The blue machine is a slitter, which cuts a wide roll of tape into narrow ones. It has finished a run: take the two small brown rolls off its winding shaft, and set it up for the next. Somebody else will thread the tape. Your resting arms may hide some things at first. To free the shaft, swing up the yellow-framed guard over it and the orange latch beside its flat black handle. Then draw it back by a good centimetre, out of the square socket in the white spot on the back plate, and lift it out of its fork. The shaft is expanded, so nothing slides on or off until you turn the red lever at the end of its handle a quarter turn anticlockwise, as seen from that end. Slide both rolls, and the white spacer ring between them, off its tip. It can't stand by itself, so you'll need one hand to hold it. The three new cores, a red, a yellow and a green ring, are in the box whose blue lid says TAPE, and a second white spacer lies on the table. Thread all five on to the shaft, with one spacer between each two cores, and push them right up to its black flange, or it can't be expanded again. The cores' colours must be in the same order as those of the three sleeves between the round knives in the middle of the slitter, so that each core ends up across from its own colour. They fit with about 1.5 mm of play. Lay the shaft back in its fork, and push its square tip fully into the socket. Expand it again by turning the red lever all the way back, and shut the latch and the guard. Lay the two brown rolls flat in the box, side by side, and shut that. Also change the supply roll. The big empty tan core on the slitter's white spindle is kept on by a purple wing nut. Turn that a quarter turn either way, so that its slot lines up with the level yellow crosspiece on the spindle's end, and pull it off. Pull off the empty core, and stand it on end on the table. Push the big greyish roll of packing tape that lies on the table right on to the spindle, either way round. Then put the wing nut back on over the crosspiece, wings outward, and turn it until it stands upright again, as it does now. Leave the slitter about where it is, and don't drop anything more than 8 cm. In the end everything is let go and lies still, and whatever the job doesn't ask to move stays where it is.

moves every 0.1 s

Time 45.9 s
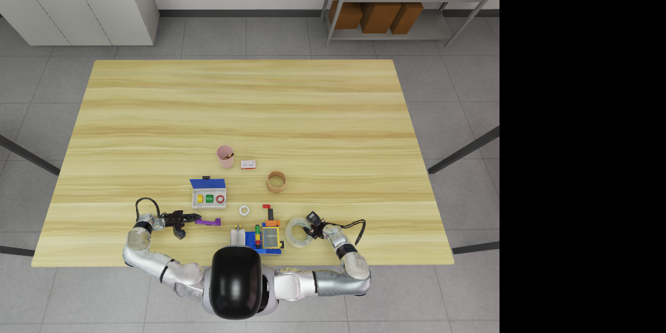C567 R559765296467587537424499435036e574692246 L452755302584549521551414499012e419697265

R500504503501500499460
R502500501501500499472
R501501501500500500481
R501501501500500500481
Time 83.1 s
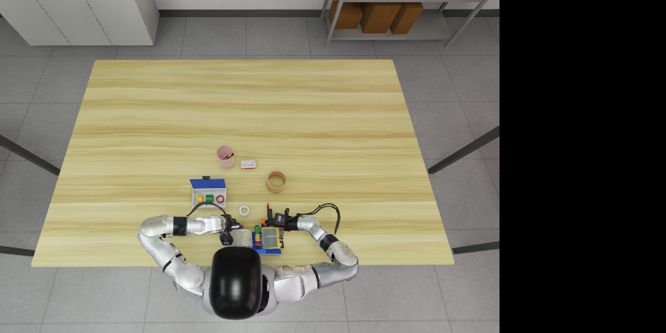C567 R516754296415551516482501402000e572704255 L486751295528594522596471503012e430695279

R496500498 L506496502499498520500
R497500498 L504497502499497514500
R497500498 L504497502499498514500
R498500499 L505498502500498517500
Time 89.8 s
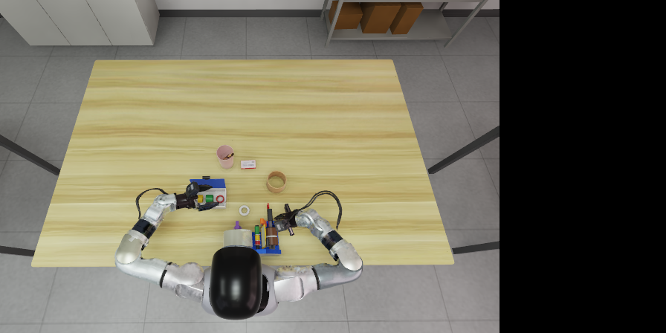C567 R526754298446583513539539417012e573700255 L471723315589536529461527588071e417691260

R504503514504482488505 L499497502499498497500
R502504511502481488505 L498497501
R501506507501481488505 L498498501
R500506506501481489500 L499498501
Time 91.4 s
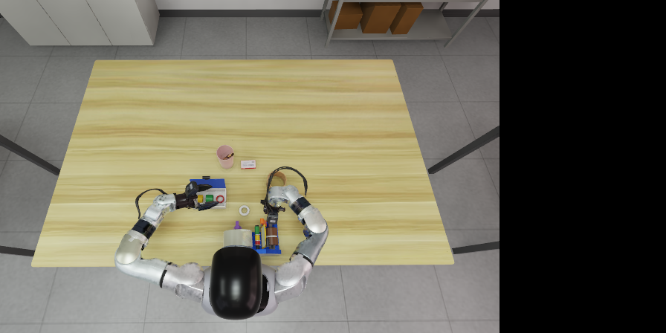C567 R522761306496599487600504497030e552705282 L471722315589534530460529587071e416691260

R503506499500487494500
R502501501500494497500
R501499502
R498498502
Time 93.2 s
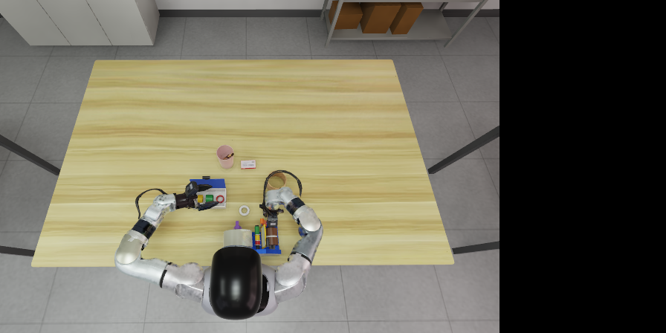C567 R523768305501599487600499505032e549708283 L471722315589534530460529587071e416691260

R499509498
R499509499
R499506499
R499503500500500501468
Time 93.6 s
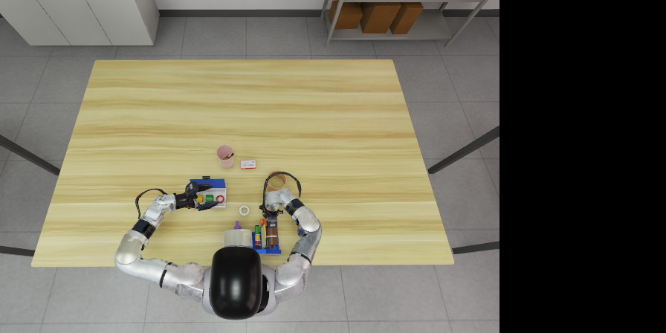C567 R522771304501599487600500505026e548709282 L471722315589534530460529587071e416691260

R499501500500500501468
R500501499500500500481
R501501499500500500481
R501501499500500500481
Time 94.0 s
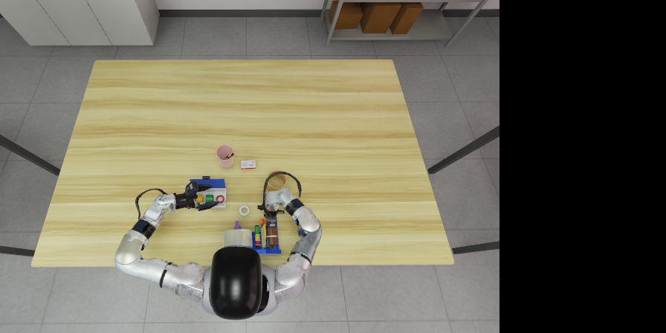C567 R522771304500599487600501505020e548709282 L471722315589534530460529587071e416691260

hold
hold
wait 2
R500501503
R500501507
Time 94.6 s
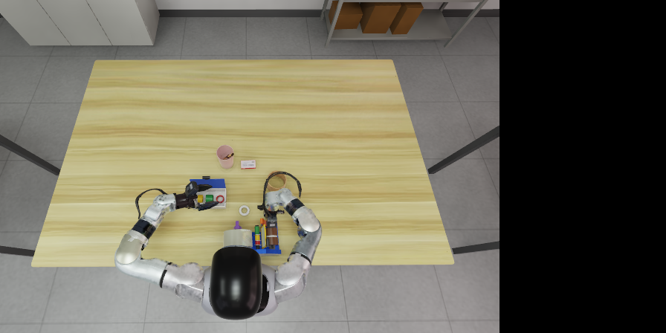C567 R522771305499599487600501505020e548709283 L471722315589534530460529587071e416691260

R501500510
R501500512
R502500509
R502500505
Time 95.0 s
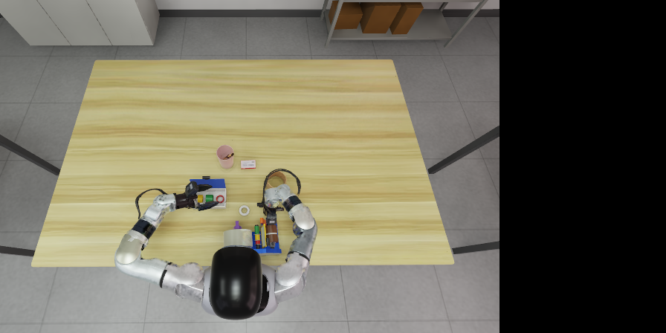C567 R522771307499599487600502506020e545709284 L471722315589534530460529587071e416691260

R502493503
R503487503
R502482501
R502479501
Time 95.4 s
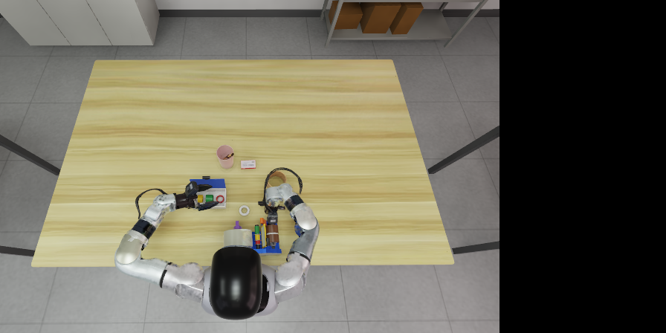C567 R523767308501599488600499505020e546707284 L471722315589534530460529587071e416691260

R509473502498505501490
R515466504496510504490
R522470504496516506490
R526479504497520507490
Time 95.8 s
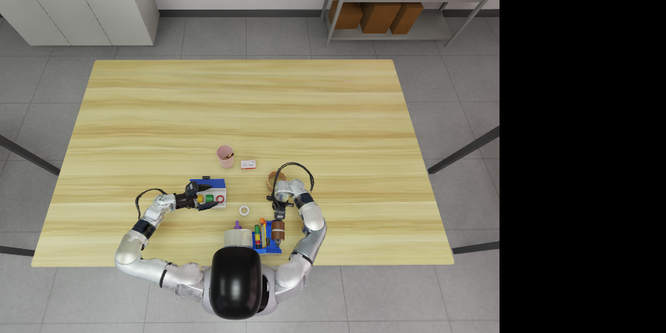C567 R531758309498599485600500491020e551702283 L471722315589534530460529587071e416691260

R528484505498522507490
R528484506499523507490
R520483505499522510490
R512481504499521512490e509488494
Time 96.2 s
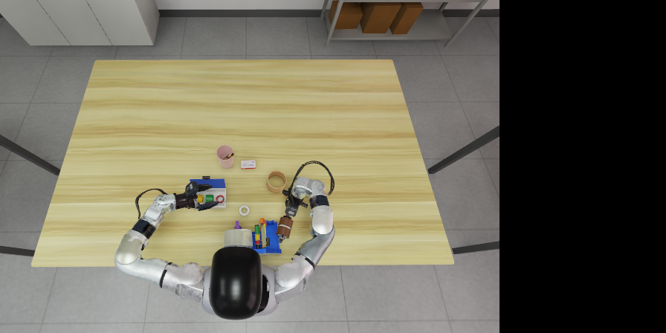C567 R542753310488598484593506464020e556699280 L471722315589534530460529587071e416691260

R501483503499520515490e509489494
R497485502499519516490
R492488502500519518490
R490487503500519518490
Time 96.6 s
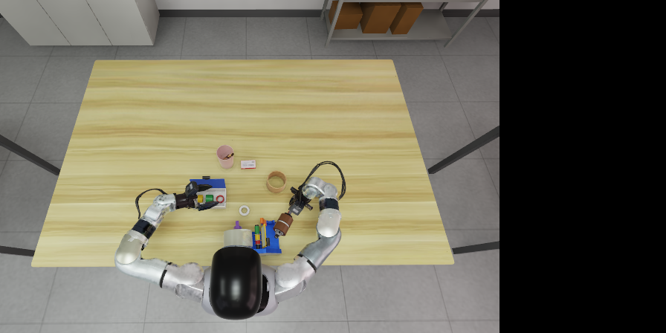C567 R543750310470594487581518444020e560697277 L471722315589534530460529587071e416691260

R489486503501519518490
R487485505501519519490
R487486505501519519490
R485485507502519520490
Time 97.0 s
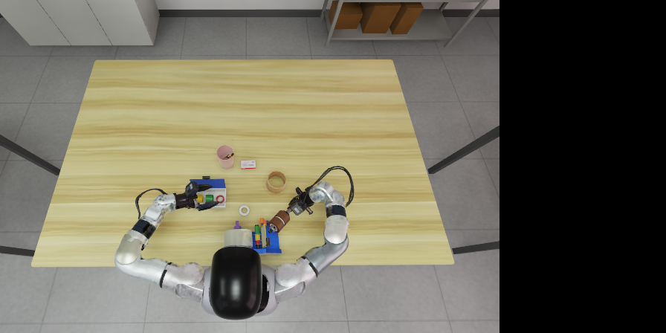C567 R541747309451587494562530427020e565697272 L471722315589534530460529587071e416691260

R485485508502520519490
R484485508502520519490
R478488511500519519490
R472490514499519519490
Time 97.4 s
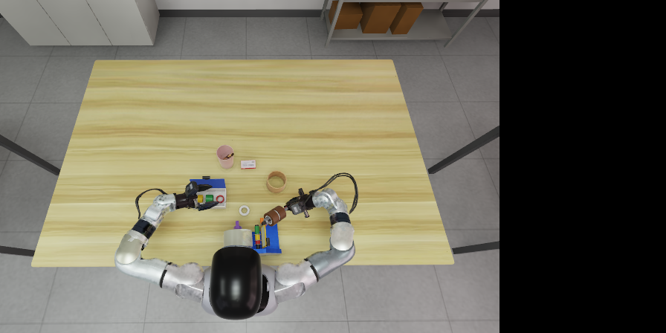C567 R537746310437577506538537415020e568696267 L471722315589534530460529587071e416691260

R466496518498519519490
R465502519496519519490
R465507521495519519490
R466507521495519518490
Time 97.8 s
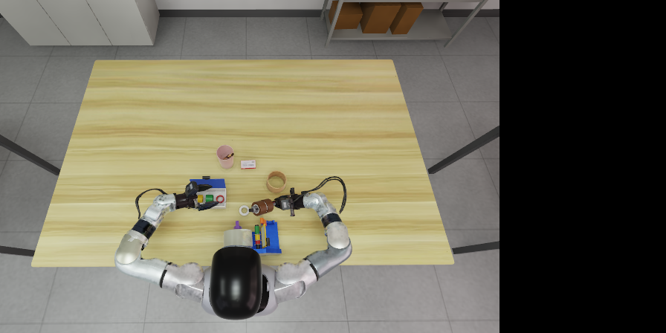C567 R524749314425564516512536408020e567700268 L471722315589534530460529587071e416691260

R467507522495519518490
R468506522495519518490
R480501517498514513490
R484499517498513511490
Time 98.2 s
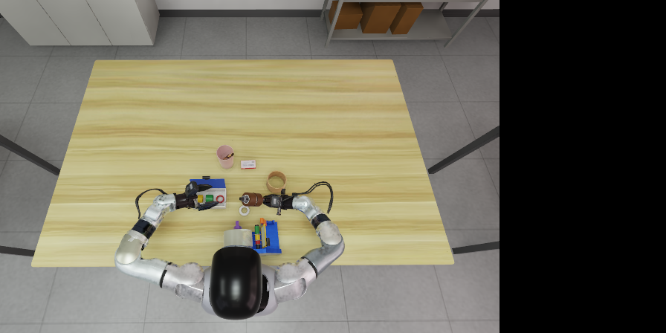C567 R515754319420554525490530405020e564706271 L471722315589534530460529587071e416691260

R482499516499512511490
R480500516498512512490
R489496515500510509490
R491494514500509508490
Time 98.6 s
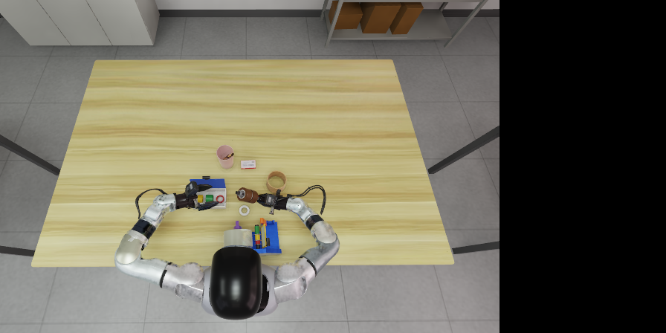C567 R509757321418548532478525406020e561710272 L471722315589534530460529587071e416691260

R490494513500508508490
R489495512500507508490
R491494512501507507490
R493494512501506506490
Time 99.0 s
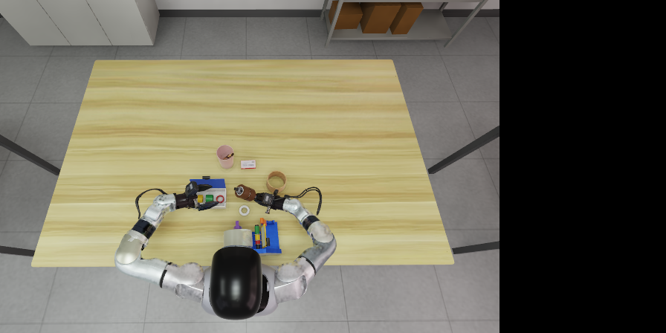C567 R506758323418545536471521407020e560713272 L471722315589534530460529587071e416691260

R492494511501506506490
R492494511500506507490
R493493510500506506490
R496492509501504505490
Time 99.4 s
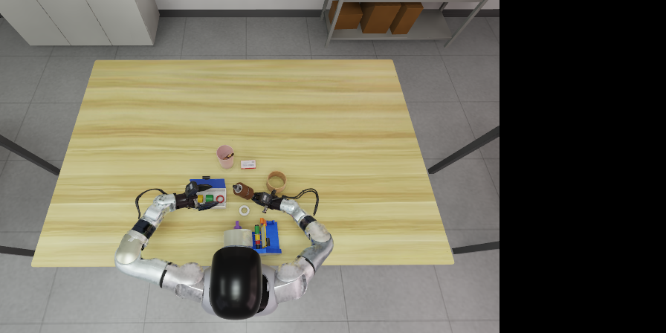C567 R504759324418542539466519408020e558715273 L471722315589534530460529587071e416691260

R498491507502503504490
R497491506502502504490
R497490506502502504490
R498490506502501504490
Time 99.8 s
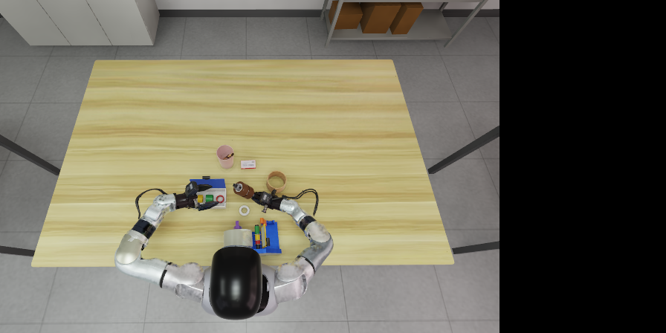C567 R504759325418541540464518408020e558715273 L471722315589534530460529587071e416691260

R498491505502501503490
R499494504
R499497502
hold
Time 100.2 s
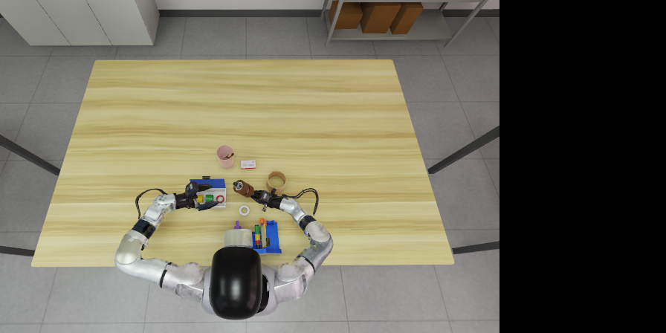C567 R504758326418539541463519409020e558715273 L471722315589534530460529587071e417691261

hold
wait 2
L511505508499500501500
L523511516498500501500
L524512519
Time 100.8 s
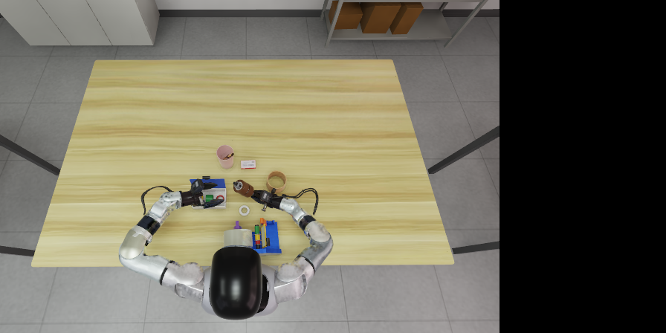C567 R504757326418539541463519409020e558715273 L477724318590534528461531587071e418694264

L520512517499499502500
L518510514
L518508511
L512505508500500502500
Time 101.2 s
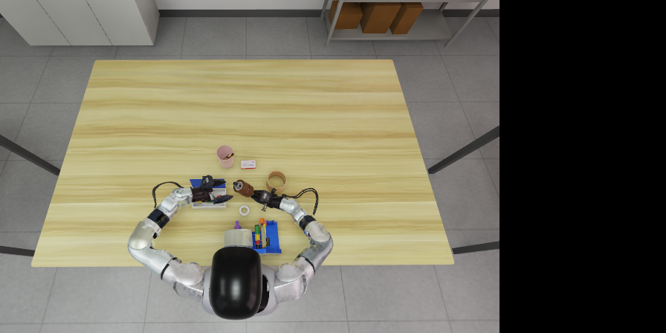C567 R504757326418539541463519409020e558715273 L483728322589535528460532586071e422697271

L510504506
L510504505
L510503504
L509502504
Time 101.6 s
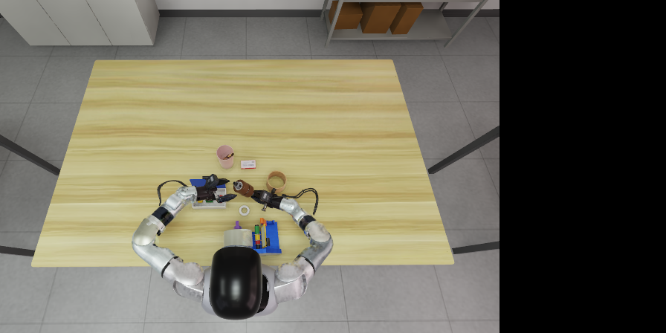C567 R504757326418539541463519409020e558715273 L487730323589536528460532586071e424698273

L508501504
L508502503
L508501503
L507501503
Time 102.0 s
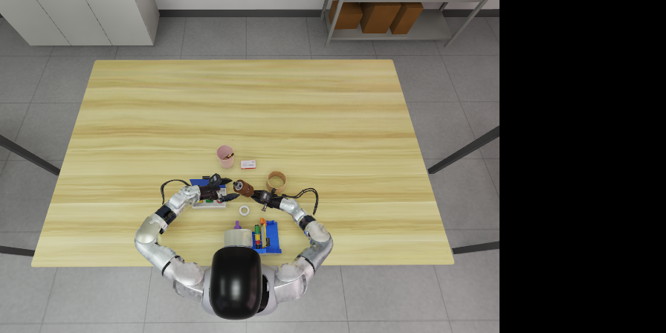C567 R504757326418539541463519409020e558715273 L489731324589536528460532586071e425699274

L504499502
L502498501
L502498501
L502498501
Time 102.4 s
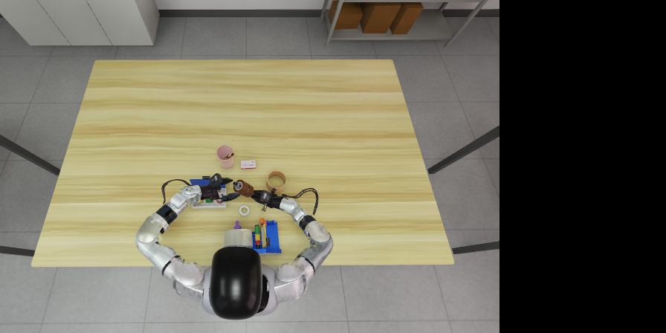C567 R504757326418539541463519409020e558715273 L489731325589536528460532586071e425700275

L502498501
hold
hold
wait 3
L504501501
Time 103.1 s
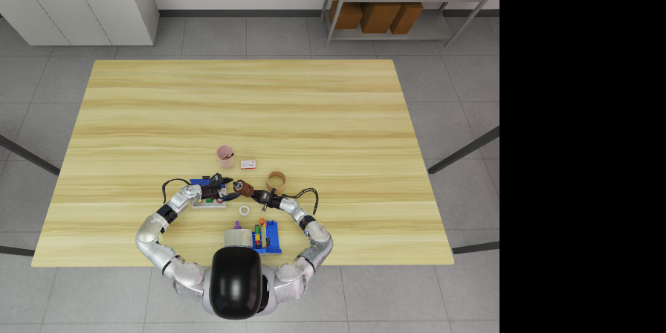C567 R504757326418539541463519409020e558715273 L490731325589536528460531586071e426700275

L508503503
L511505505
L510505506
L505503504501499500494
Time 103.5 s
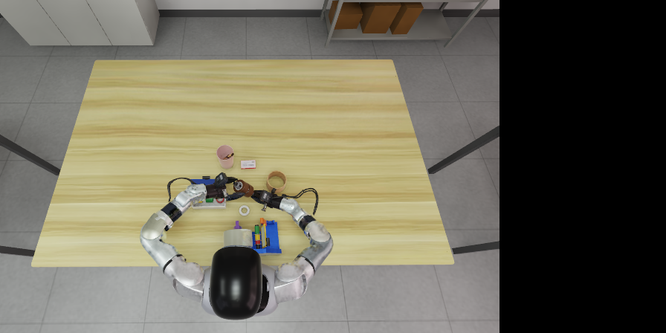C567 R504757326418539541463519409020e558715273 L494732326589536527461531587070e428701277

L501501502501499500494
L500500501500499500488
L499501500500499500488
L499500500500499500488
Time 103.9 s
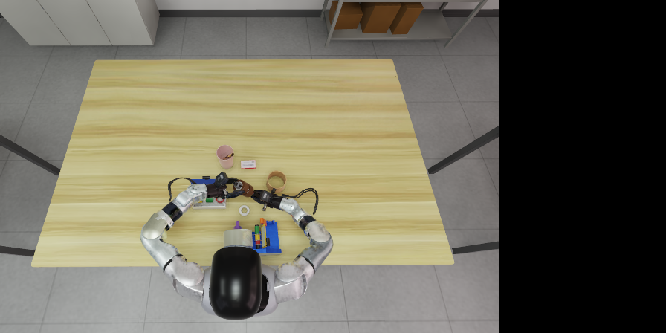C567 R504757326418539541463519409020e558715273 L494732326589536529460530586055e428701278

L500500499500500500488
L499500500499500500488
L499501500500500500488
L499501500500500500494
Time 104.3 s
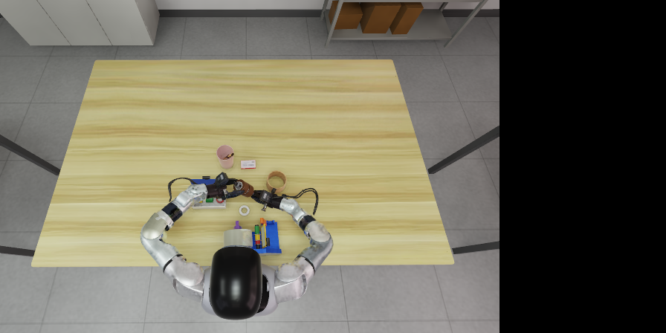C567 R504757326418539541463519409020e558715273 L494732326589536529460530586051e428701277

L500500500500500500494
L494491501499500500494
L487482501499499500504
L484475502
